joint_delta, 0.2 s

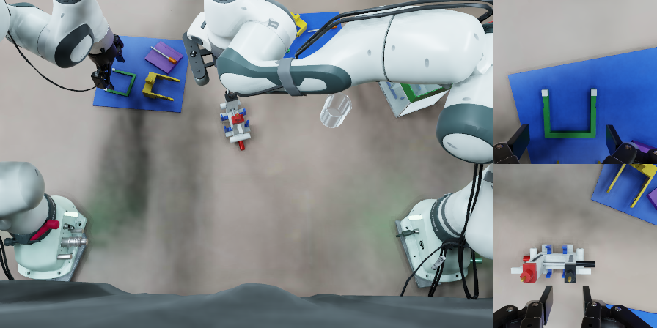R joints 59 23 1 -100 -1 123 -48, 333 39 205, 0 0 -100, 96 28 0, 37. L joints 9 11 -27 -146 13 155 -104, 431 385 61, 0 0 -100, 97 -25 0, 88. Camera -172 1 1146, 29 0 -96, 1 -100 1

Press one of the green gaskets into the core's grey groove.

R500511499495499515502501 L500500500500500500500501
